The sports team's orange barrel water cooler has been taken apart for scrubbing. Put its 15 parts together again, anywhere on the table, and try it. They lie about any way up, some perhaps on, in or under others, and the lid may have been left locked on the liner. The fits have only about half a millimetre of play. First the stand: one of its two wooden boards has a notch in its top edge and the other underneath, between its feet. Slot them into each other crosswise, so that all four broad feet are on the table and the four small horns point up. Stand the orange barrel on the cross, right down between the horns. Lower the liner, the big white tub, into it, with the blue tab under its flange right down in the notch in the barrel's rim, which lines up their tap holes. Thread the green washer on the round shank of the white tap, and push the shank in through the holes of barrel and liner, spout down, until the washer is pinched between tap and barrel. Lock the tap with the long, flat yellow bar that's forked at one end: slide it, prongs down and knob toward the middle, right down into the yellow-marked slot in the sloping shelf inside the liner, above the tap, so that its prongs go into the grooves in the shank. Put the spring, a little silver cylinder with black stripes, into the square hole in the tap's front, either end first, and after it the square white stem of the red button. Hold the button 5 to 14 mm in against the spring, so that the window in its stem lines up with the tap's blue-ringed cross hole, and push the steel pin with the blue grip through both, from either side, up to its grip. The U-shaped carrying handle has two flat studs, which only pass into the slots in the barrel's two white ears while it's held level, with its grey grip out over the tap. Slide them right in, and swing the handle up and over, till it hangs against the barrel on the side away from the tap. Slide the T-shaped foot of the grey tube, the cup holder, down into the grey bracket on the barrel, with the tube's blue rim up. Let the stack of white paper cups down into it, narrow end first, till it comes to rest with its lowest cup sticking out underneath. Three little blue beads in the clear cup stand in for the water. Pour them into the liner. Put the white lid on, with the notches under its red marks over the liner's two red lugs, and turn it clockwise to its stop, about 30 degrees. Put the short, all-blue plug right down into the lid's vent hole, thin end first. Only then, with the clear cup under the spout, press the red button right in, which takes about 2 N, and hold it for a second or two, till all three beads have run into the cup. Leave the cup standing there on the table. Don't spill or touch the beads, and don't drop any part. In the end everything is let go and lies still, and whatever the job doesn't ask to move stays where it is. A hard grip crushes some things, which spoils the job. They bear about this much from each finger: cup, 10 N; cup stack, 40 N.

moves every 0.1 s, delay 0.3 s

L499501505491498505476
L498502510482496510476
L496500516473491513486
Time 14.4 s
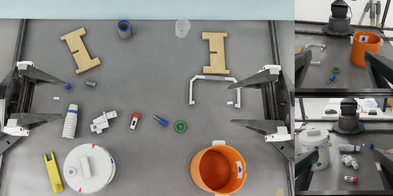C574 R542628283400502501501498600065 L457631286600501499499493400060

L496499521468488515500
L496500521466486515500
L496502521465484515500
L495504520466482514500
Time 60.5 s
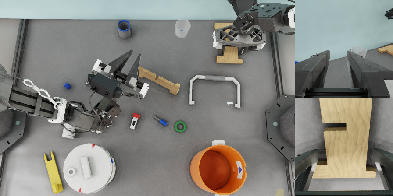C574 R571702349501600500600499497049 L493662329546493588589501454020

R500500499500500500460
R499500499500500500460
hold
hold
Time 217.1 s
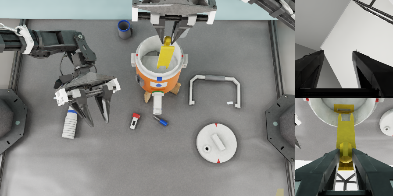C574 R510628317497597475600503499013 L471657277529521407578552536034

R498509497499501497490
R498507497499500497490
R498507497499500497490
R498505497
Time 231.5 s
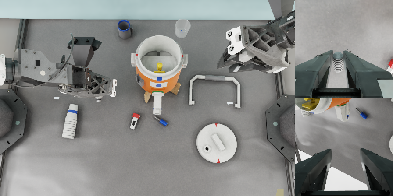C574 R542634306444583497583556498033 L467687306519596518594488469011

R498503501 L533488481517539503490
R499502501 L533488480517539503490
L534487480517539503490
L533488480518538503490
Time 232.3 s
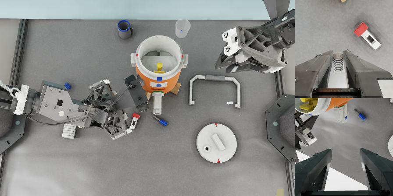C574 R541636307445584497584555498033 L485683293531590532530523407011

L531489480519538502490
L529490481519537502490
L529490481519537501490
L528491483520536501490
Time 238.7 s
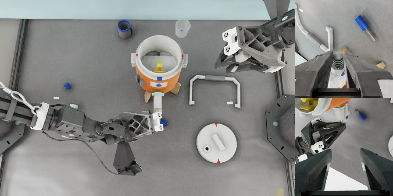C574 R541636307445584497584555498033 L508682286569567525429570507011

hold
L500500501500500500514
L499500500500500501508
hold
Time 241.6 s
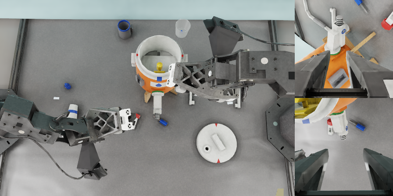C574 R516655295475595517595527485041 L483659284571566525431572507019

R458542478507506489500 L453482502500499503500
R459542478507507488500 L461487501500500503500
R463542479508508487500 L477498501501500504500
R467541481508509486500 L490506501502500504500
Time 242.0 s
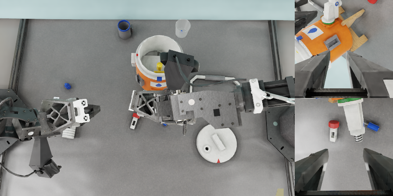C574 R500672288491596526597514479041 L465647285571566525431573506019

R478534489507507489500 L497512501502500504500
R487527495505505492500 L500512500502500504500
R494511499503503497500 L500512500502500504500
R498499499 L500512500502500504500
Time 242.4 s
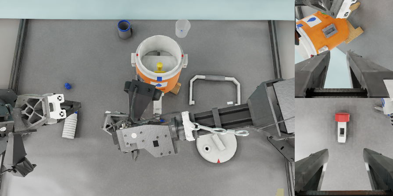C574 R490687283509594533596501471041 L461644285571566525431572505019

R498490499 L500510499501500503500
R499489499 L501506500
R500489499 L501503500
R500489499
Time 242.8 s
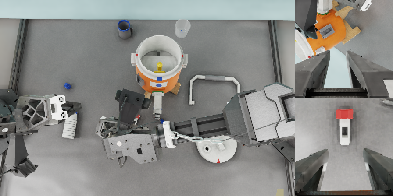C574 R489693283513593534595498469041 L461647285569567526429570506019

R499490499
R499490498
R498491498
R498492499
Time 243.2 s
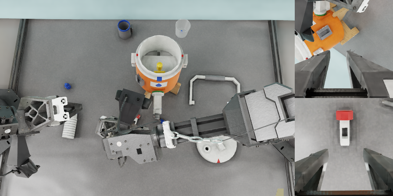C574 R489692283514593535595498469041 L461647285569568526429570506019

R500496500
R500498500
hold
hold
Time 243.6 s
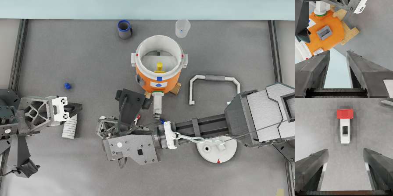C574 R489690283512593535595499469041 L461647285569568526429570506019

hold
R501512505500500500490
R503523509500501500490
R505528512500501499494
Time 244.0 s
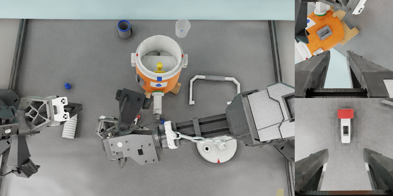C574 R489690283512593535595499469041 L461647285569568526429570506019

R506529513
R507525512501501497500
R507523510501501497500
R506519507501501497500
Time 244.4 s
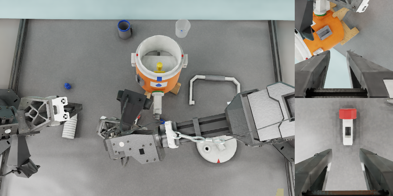C574 R488695284509593535595502469032 L461647285569568526429570506019

R506516505500501497500
R506515504500501496500
R506514504500501496500
R506513504500501496500
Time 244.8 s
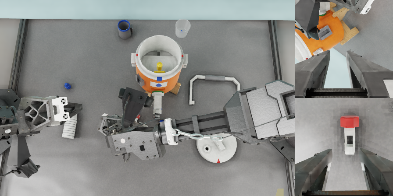C574 R489697286509593535595503469032 L461647285569568526429570506019

R506513504500501496500
R504508504
R502505502
R501503501
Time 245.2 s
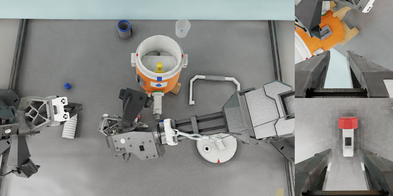C574 R490699286511593535595500468032 L461647285569568526429570506019

R501502499
hold
hold
hold
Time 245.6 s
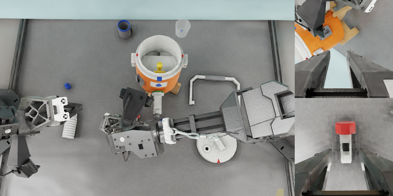C574 R490701287513593535595499468032 L461647285569568526429570506019

R499499500500499501469
R499499499500499501469
R500500500500500500483
R500499499500499500490
R500499500500500500490
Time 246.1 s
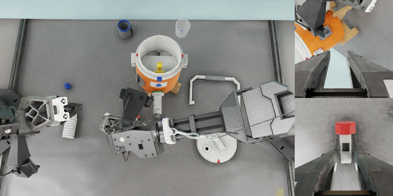C574 R490701287513593535595499468012 L461647285569568526429570506019

R500500499500500500490
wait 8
R501485500499502501490 L500500500500500500530
R502470499497504501490 L500499500500500500529
R503451498491510504490 L500500500500500500518
R504440498486517508490
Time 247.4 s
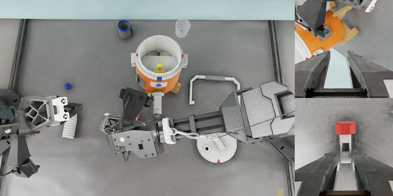C574 R491700287514593534594498467012 L461647285569568526429570506038

R504435500483522510490
R505436500482523509490
R509435498479526509490
R511433496476529511490
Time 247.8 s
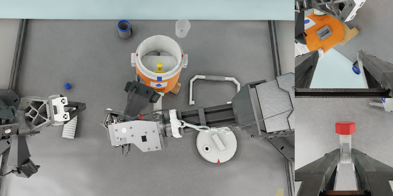C574 R493682285513598516586497450012 L461647285569568526429570506048

R513435495474531512490 L514500493506496498500
R516441494473531511490 L529500485511492495500
R516450493473532511490 L541499475516491493500
R517456492472532511490 L546496473518490492500
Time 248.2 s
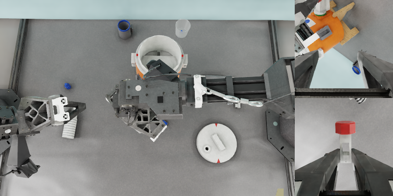C574 R498662282502599486564488424012 L463648285568566531429571505048

R516464492472532511490 L547495474519488491500
R516470493472532511490 L547494474518487491500
R517479493472533511490 L547493474518487491500
R516485493472533511490 L547493474518487491500
